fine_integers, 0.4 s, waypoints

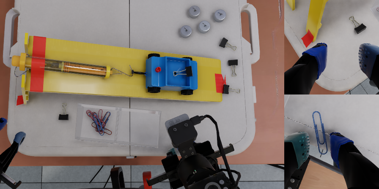R 188 -99 13, 33 14 -93, 39 -92 -1, 21. L 222 217 94, 61 -41 -68, -56 -83 0, 37. Camera 204 -35 638, 16 3 -99, 1 -100 -2
18762,-9864,1293,-29549,-5953,-5431,2103,22165,21742,9351,25653,-7881,11236,3668

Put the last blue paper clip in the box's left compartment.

18881,-9793,791,-29525,-5955,-5478,584,22153,21733,9347,25649,-7882,11235,3666
